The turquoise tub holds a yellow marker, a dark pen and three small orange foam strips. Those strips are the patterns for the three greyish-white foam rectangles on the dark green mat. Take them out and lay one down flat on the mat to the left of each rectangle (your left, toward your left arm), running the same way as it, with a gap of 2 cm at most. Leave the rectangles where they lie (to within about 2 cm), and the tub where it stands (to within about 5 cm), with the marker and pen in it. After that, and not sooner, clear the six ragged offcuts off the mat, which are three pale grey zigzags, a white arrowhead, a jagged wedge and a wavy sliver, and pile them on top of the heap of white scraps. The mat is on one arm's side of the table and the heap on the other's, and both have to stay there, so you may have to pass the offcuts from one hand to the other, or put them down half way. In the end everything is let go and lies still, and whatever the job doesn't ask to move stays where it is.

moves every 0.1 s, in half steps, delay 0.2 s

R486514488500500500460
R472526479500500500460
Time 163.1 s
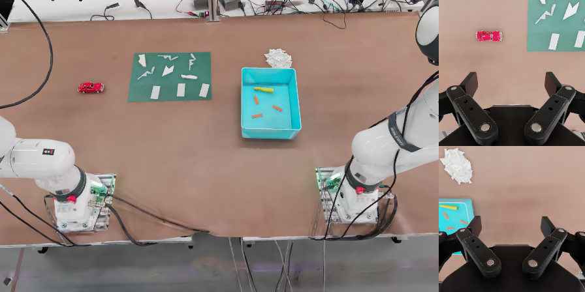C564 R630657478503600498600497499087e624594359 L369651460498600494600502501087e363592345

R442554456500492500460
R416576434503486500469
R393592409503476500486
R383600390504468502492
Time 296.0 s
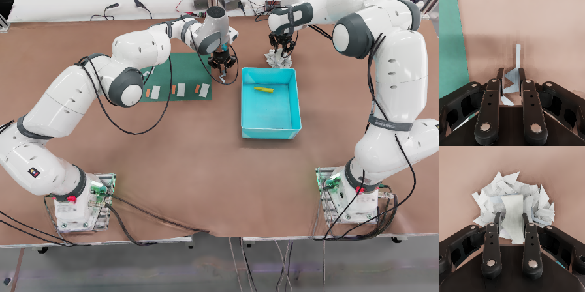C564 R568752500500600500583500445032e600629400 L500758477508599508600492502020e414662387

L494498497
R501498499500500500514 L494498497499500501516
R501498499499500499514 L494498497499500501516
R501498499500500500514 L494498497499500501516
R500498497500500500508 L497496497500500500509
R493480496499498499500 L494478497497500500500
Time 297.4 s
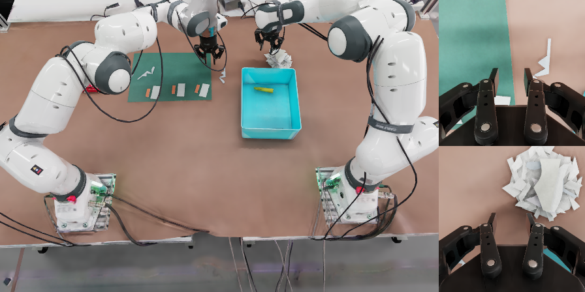C564 R549743495498600500589501455046e595626396 L482744479502600498600498493036e407649389

R353492443500456494500 L340490464499538496500
R343498447503454494500 L330490465500540494500
R351510456504454493500 L327492465502542496500
R364518466504456493500 L330494468504544496500
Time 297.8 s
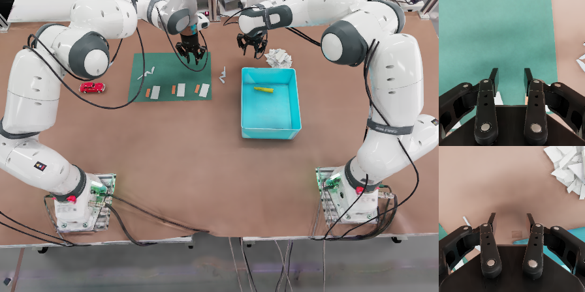C564 R527740485497600498596502473046e588627393 L460743478500600495597499476036e396633388

R390528480504462493500 L335496474507544496500
R411532490503466494500 L339498478507542496500
R448534503503476494500 L353500484507540496500
R473534512503484494500 L366500489507538496500
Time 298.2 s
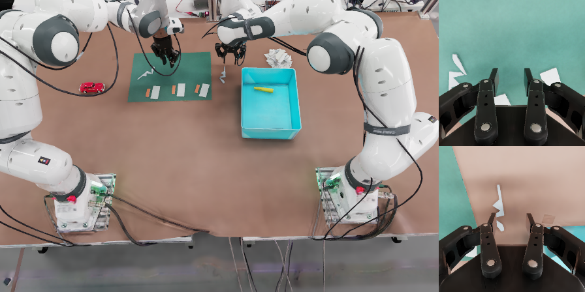C564 R505742476498600498600502494046e580633392 L432743474499600495589499455036e382619384

R494522517503492494500 L394502495509534495500
R504510519503494494500 L417504499509530495500
R507500516504496496500 L452508504509520495500
R508496514504498496500 L476512509507510496500
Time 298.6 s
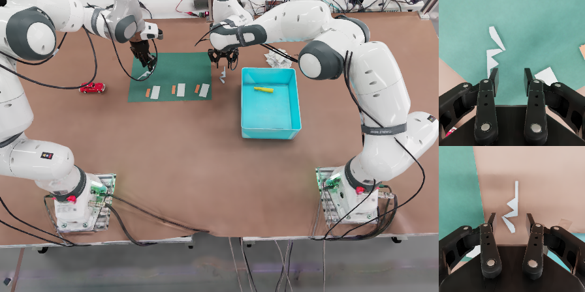C564 R499747475498600498600502502046e576639393 L408744471498600496579499439036e373612381

R509496513504498496500 L500506514507504496500
R511496512503498494500 L514502517507502496500
R508498509 L518496522507502496500
R505500506 L516494523507502496500
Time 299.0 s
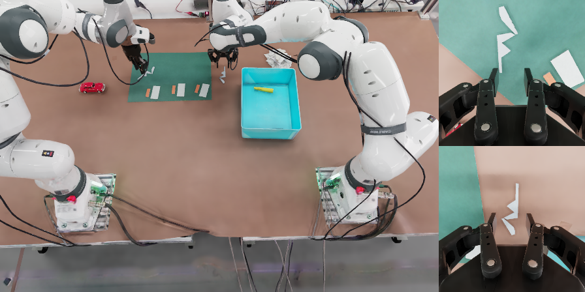C564 R499747476499600499600501503046e576640393 L401746469498600497576499435036e370610379

R501502504 L516494523507502496500
L516494523507500496500
L512494519
L508496514
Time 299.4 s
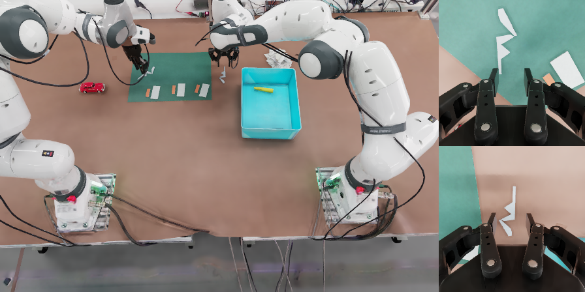C564 R500747477500600499600500504046e577641394 L402746470499600498575500434036e370610379

L504498510
L501500507
L501500507
L501502504
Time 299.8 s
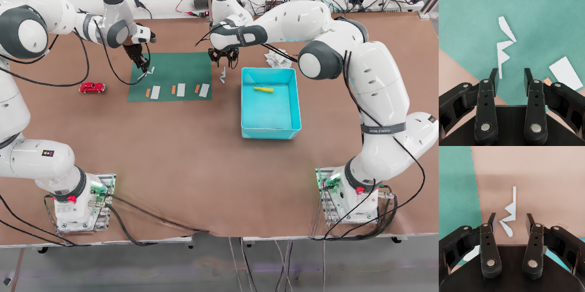C564 R499747477500600499600500503046e577641394 L403746471500600500575500434036e370610379

L503502503
L501504501
L501504501
L500506500
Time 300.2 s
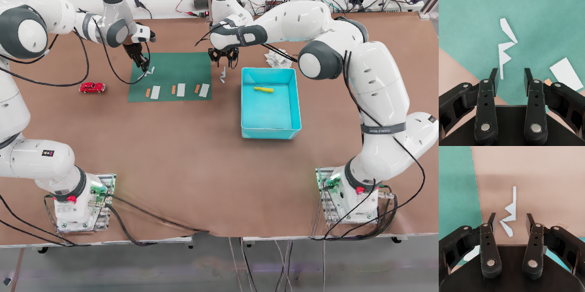C564 R499747477500600499600500503046e576641394 L403745472500600500575500434036e369610379

L500506500
L500506500
hold
hold
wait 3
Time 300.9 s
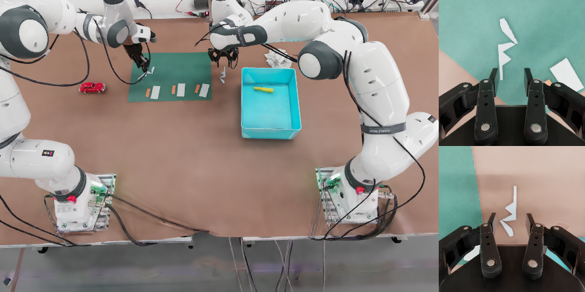C564 R499747477500600499600500503046e576641394 L403746472500600500575500434036e369611380

hold
R501514501501500499495 L497512508499500501505
R499530501501502499495 L492526518499502501505
R499546501501502499495 L492546521499500501505
R496560501 L489562521
R494560505503502503500 L491564517
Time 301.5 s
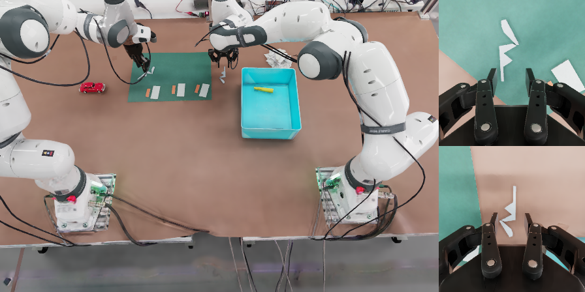C564 R500748477501600499600499503041e576642394 L403747473500600500575500434040e369612381

R491554511 L495560515
R493542512504504504500 L500546514
R493532512 L501532510
R491518511 L501520510
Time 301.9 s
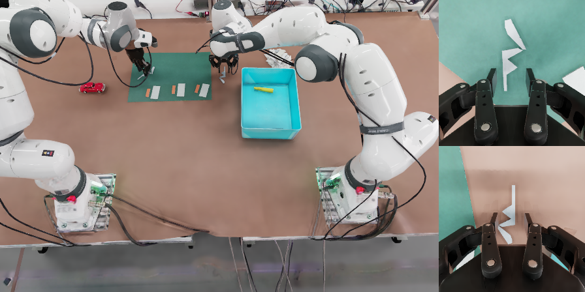C564 R500756476502600498600498502041e575645395 L402756474499600498576499434041e369617386

R490510512 L500512508
R490506512 L500508508
R490504512 L500508508
R491506511 L498506507
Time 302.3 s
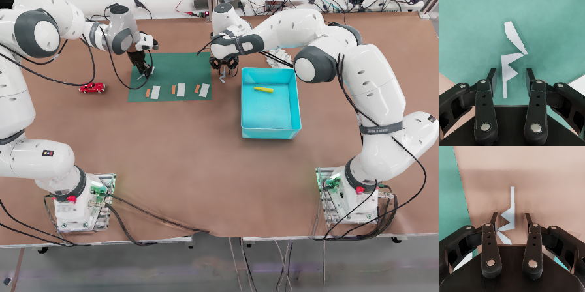C564 R500759476502600498600498501041e575647395 L402759474500600498576499435041e370619388

R490506510 L498506507
R491508508 L498504507
R494506505 L500504508
R497504503 L500504508
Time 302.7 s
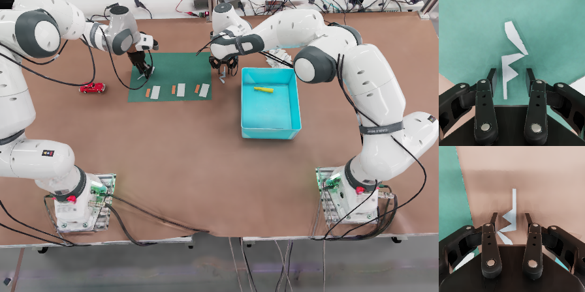C564 R499759476501600499600499501041e575647395 L402760474500600498576499435041e370620388

L500504506
hold
hold
hold
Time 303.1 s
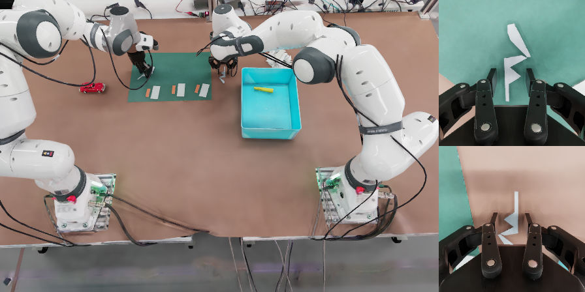C564 R499760477500600500600500501041e575648395 L402760475500600499576500434041e370620388

R501498499499500499460 L501498499501500499460
R501498499499500499460 L501494499501500499460
R501498499499500499461 L500494500501500499460
R503500497499500499478 L496492496500500500476
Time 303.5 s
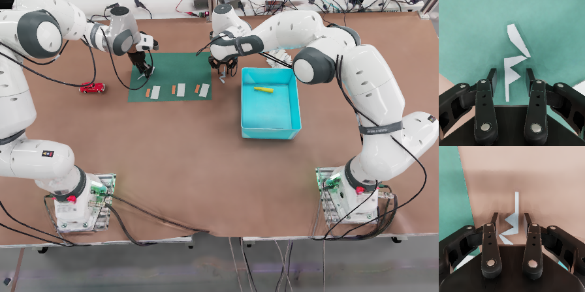C564 R499759477500600500600500501031e575648395 L402760475499600499575500434032e370620388

R503500497499500499480 L493492496500500500480
R503500497499500499480 L495492494500500500480
R503500497499500499480 L496492493499500499480
L496492493
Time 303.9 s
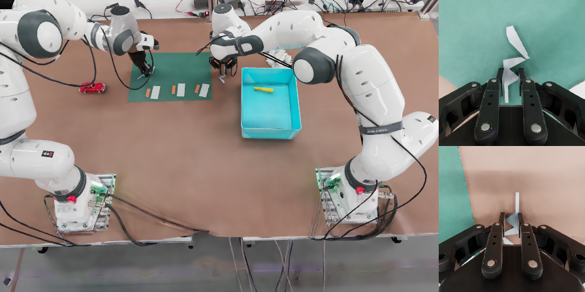C564 R499759477500600500600500501020e574648395 L403760476500600500575500434020e371620388

L496492493
L496492493
L496492493
L496492493
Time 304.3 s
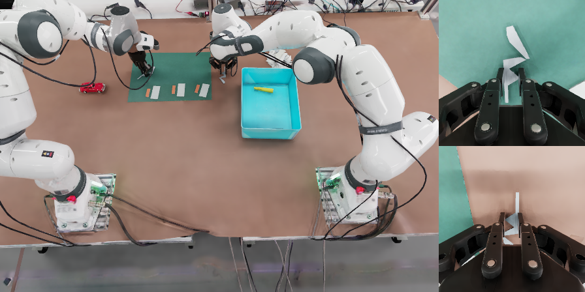C564 R499759477501600500600499501020e574648395 L403760476500600500575500434020e371620388

L497492491
L500492492
L502494490
L502496490
L502498493
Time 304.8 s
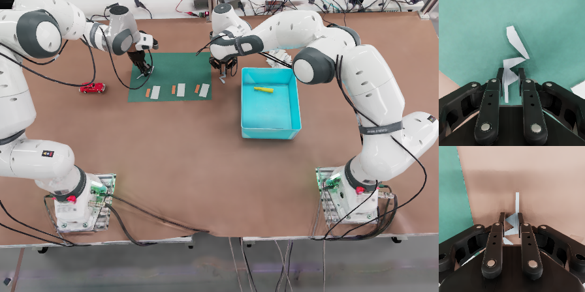C564 R499759477501600500600499501020e574648395 L402759476500600500576500435020e370619388

L502500496
hold
hold
hold
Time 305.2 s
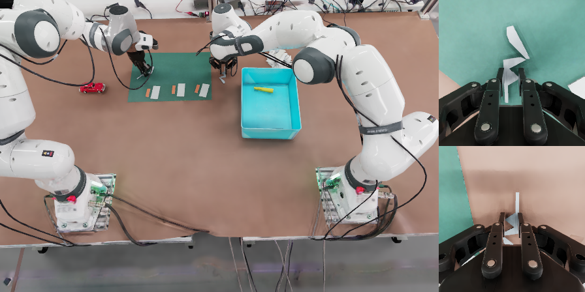C564 R499759477501600500600499501020e574648395 L402759475500600500575500434020e370619387

hold
hold
R500480500 L504480502
R500458500 L506460503
R507414502 L538430503500494500490
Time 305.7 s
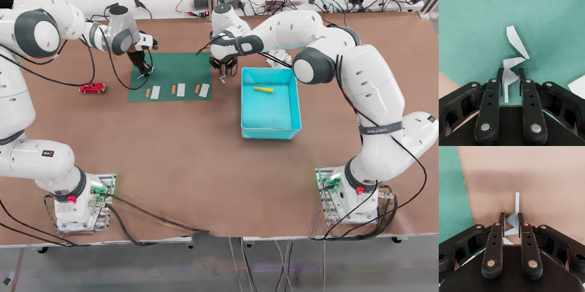C564 R499759477501600500600499501020e574648395 L402759474500600499575499434020e370618387

R517372501 L569408501501488501490
R547340506 L616412501501480501490
R576326511 L650426499503474503490
R618346515 L675454500503468503490
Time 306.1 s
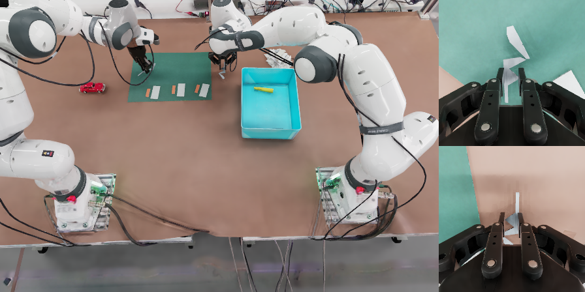C564 R499750479501600501600499500020e576644394 L407750474501600499576498436020e371615384

R652376516496496501490 L685476502501464501490
R678420517494494503490 L684496506500458503490
R689450515491494503490 L682510516500456503490
R691476510493494504490 L679522524500454503490
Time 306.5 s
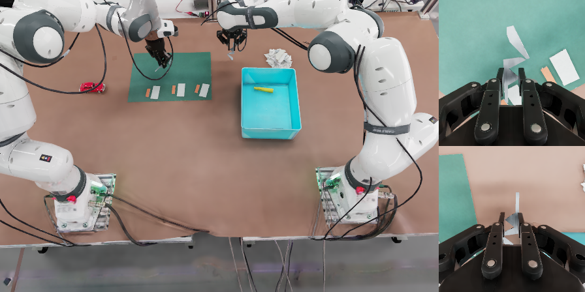C564 R512727487502600503600498499020e583632393 L432740471501600499584499446020e380614381

R682490510494494505490 L680528528501454501490
R674506510496494507490 L682532530501454501490
R668516510497494508490 L683532528503454503490
R650536508497494508490 L673536530503454503490
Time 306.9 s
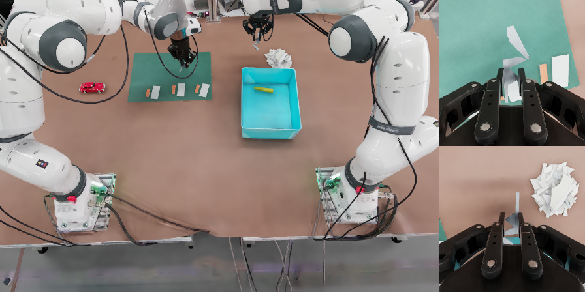C564 R541723495504600501600496500020e594623393 L459738469501600498593499464020e392622383

R634550506497496508490 L665542529503456503490
R605568498498496510490 L643554530507458499490
R577582494498496510490 L625564531510460496490
R546588490498494510490 L591574530511466495490
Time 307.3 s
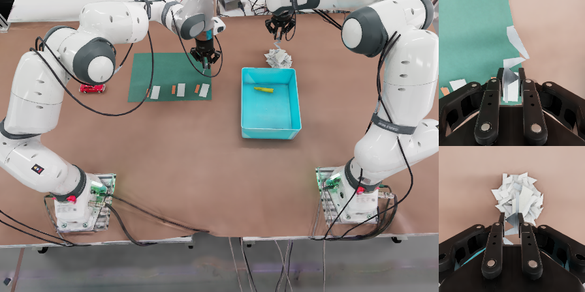C564 R565728500505600500600495500020e602621395 L483740468501600497599499483020e405636385

R523592489498494510490 L564576528510470496490
R506584489498496510490 L537566525510478499490
R498574489500496508490 L523556525510484499490
R496554487500496508490 L516544523510488499490
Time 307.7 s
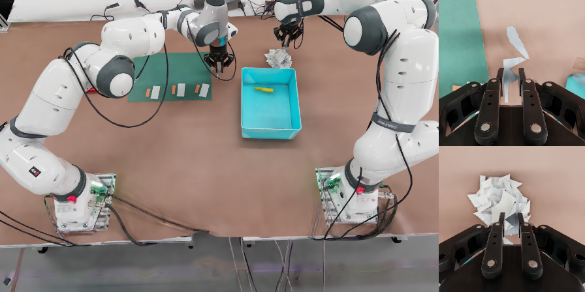C564 R574741501504600500600496501020e605624398 L496748469503600499600497497020e412650386

R496538490500496508490 L514538520508492500490
R496518490500496508490 L512534519508492500490
R497506491501498510490 L514534517508494500490
R497500491501498510490 L514534517508494500490
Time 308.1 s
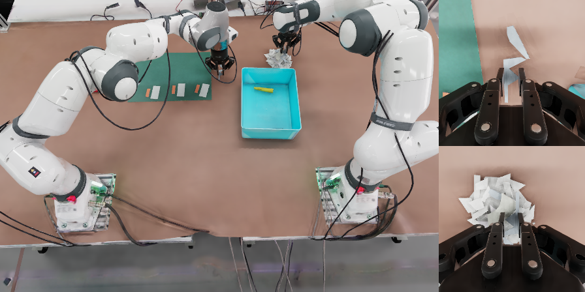C564 R574750501504600499600496501020e604627400 L497753470504600500600496500020e413655386

R497500491501498510490 L515534516508494500490
R499500490500498508490 L515530516508494500490
R499500490500498508490 L515526516508494500490
R500500489500498506490 L515522516508494500490
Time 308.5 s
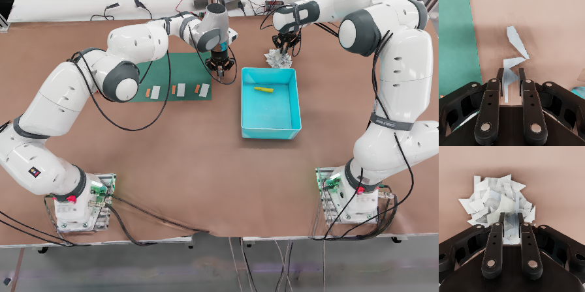C564 R574750501503600499600497501020e604628400 L497755470504600500600496500020e413656386

R503500489 L512520516508494500490
R502498487 L512520516508494500490
R500494489 L512520516508494500490
R497490491 L511518512507494502490
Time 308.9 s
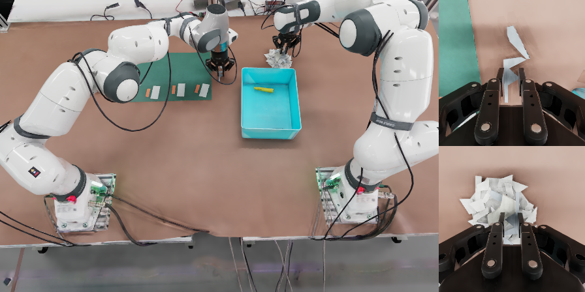C564 R574751501501600500600499502020e605628400 L497756470504600500600496500020e414657386

R497488494 L510514507504496502490
R497492497 L505508506
R497496497 L501500504
R499502499 L496496504
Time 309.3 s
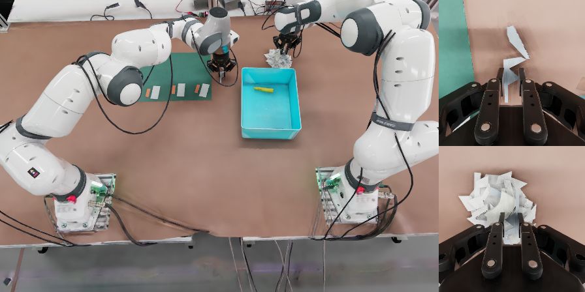C564 R574750500501600500600499502020e605627400 L499758471504600503600496502020e415660386

R499504501 L493494501
R499504501 L493496498
R500504503 L493498496
R500504503 L493498496
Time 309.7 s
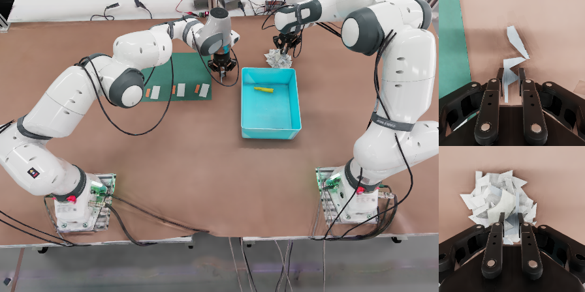C564 R574750499501600500600499502020e605626399 L499758472504600504600496503020e415661386

R500504503 L493498496
R500504503 L494498497
R500504503 L497496497
R500504503 L497496497
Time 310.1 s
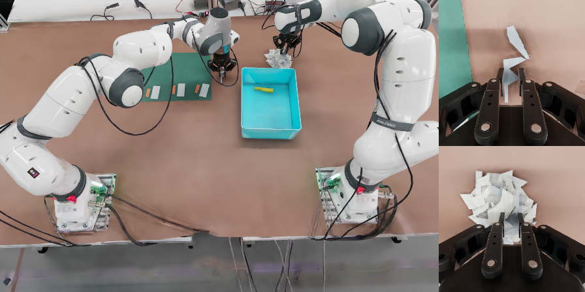C564 R574750499501600500600500502020e605626399 L499758472504600504600496503020e415661386

R500504503 L500496497
R500504503 L500496497
R500504503500500500514 L500496497500502500516
R500502503500500500514 L500496497500502500516
R498500504500500500514 L500498497500500500516
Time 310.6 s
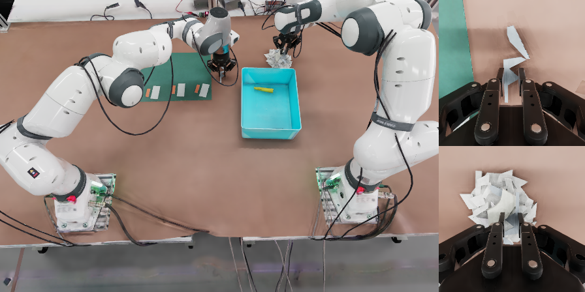C564 R574750499501600500600499502020e605626399 L499758472503600503600497503020e415661386

R498498504500500500507 L497500497500500500509
R493480501 L493482498
R486462500 L489462497499500501500
R447448484 L461428496493500501500
